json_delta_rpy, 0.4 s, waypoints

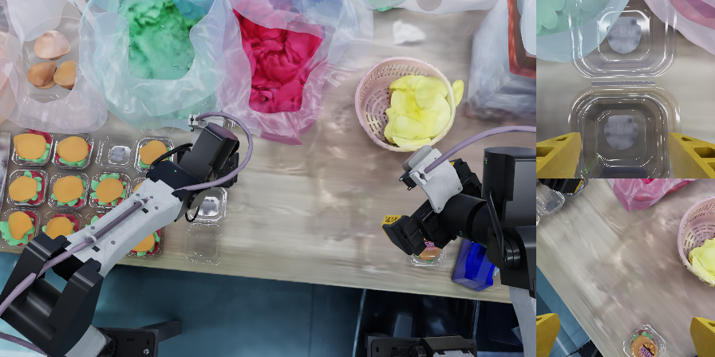R 261 -227 255, 39 40 -83, 71 -71 -1, 93. L 378 117 49, 49 -2 -87, -5 -100 0, 62. Camera 107 -8 953, 25 1 -97, 3 -100 0

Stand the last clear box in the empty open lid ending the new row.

{"right": {"grip": 1.00}, "left": {"position": {"x": -2.8, "y": 1.6, "z": -3.4}, "rotation": {"roll": 0.3, "pitch": 0.6, "yaw": 0.0}, "grip": 0.62}}
